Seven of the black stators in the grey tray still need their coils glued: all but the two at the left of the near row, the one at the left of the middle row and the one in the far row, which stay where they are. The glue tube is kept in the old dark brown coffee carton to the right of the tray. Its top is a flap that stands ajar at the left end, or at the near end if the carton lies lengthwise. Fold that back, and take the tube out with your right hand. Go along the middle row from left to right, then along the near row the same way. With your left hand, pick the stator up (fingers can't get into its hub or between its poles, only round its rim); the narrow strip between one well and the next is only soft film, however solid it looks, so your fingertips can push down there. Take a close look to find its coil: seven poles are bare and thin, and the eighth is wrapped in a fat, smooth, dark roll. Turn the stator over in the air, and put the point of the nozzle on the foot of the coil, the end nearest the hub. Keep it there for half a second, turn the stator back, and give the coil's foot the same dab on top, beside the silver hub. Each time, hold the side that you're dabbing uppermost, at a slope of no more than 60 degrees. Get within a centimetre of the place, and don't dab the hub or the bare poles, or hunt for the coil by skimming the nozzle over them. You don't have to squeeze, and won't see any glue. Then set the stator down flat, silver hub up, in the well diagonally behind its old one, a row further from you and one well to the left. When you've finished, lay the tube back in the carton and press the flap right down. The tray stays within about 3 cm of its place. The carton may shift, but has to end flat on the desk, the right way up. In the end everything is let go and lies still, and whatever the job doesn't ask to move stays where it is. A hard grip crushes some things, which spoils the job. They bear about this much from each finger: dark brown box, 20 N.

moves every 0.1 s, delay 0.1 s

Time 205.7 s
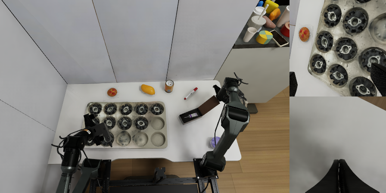C560 R620740379508600503540500408000 L439706327511575565535559427093

R473473492503501500500
R469472490503501500500
R466475486503502500500
R465478484504502499500
R464485484502502500500
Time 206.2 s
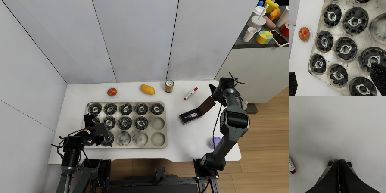C560 R607731375508599508540504408000 L439706327511575565535559427093

R463490486
R463497487499502500500
R463501486498502500500
R463505485498502499500
R464507485498502499500
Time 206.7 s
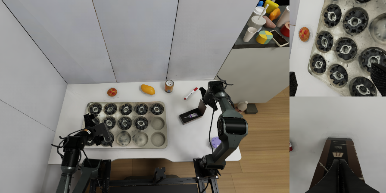C560 R591732368508600504540501409000 L439706327511575565535559427093

R466511487500502498500
R467514489502502498500
R470517491503502498500
R471520492503502499500
R473523494503502500500
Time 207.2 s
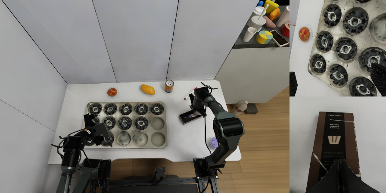C560 R577740361511599502541497409000 L439706327511575565535559427093

R475527494502502501500
R484519497502502501500
R487519498501502502500
R489519499
R489520498
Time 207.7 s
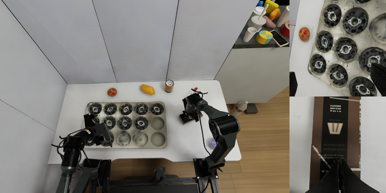C560 R569751358510599502540498408000 L439706327511575565535559427093

R492513499
R496511501
R498511502
R499511502
R499510502
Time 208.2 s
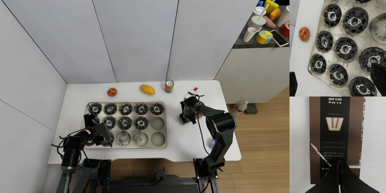C560 R568756358509600502540498408000 L439706327511575565535559427093

R500506503
R500506503
R500506502
R500508502
R500506502
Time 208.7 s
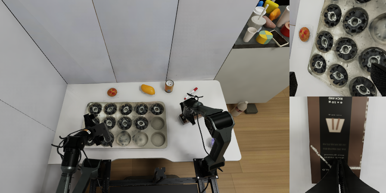C560 R568759358509600503540499408000 L439706327511575565535559427093

R500503502
R500503502
R499503502
R499503502
R500503502
R500503502
R499503502
R499503502
R499503502
R500503502
R500503502
R500503502
R499481501
R499460500
R499443496501501501540
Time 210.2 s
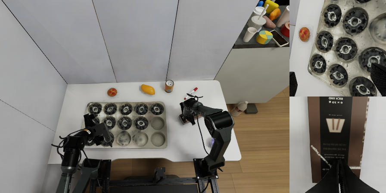C560 R568756358510599503540499408000 L439706327511575565535559427093

R499433491501502501540
R498433484500502502540
R499435479499501501540
R499456484499501501540
R498475491499501501527
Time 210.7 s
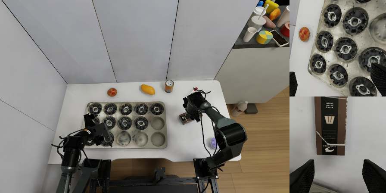C560 R568732353510599504539500408078 L439706327511575565535559427093

R498489497500501502511
R497493500
R497493500
R497493500
R498494501
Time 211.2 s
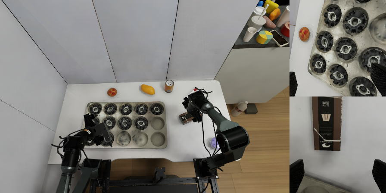C560 R568730352509600504539500408089 L439706327511575565535559427093

R499496501
hold
hold
hold
hold
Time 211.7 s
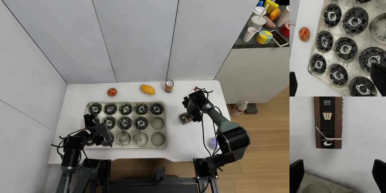C560 R568729352508600504539500408089 L439706327511575565535559427093

hold
hold
hold
hold
hold
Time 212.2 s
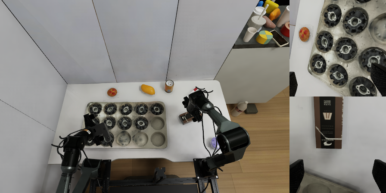C560 R568729352508600504539500408089 L439706327511575565535559427093

hold
hold
hold
hold
hold
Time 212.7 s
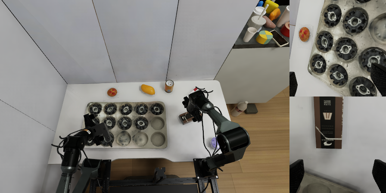C560 R568729352508600504539500408089 L439706327511575565535559427093

done
